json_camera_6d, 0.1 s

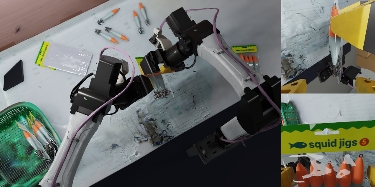R 41 -72 933, -64 44 63, 66 -10 74, 90. L 4 -4 867, 63 -5 77, 68 -46 -58, 58. Camera 1059, 0 -26 -97
{"right": {"position": [0.041, -0.072, 0.933], "rotation": [-0.389, -0.894, 0.221, 0.661, -0.104, 0.743], "gripper": 0.090}, "left": {"position": [0.004, -0.004, 0.867], "rotation": [-0.384, -0.888, 0.251, 0.675, -0.456, -0.580], "gripper": 0.058}}

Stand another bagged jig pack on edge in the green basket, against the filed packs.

{"right": {"position": [0.038, -0.071, 0.936], "rotation": [-0.383, -0.892, 0.242, 0.646, -0.071, 0.760], "gripper": 0.074}, "left": {"position": [0.019, -0.012, 0.879], "rotation": [-0.383, -0.895, 0.230, 0.666, -0.440, -0.603], "gripper": 0.058}}
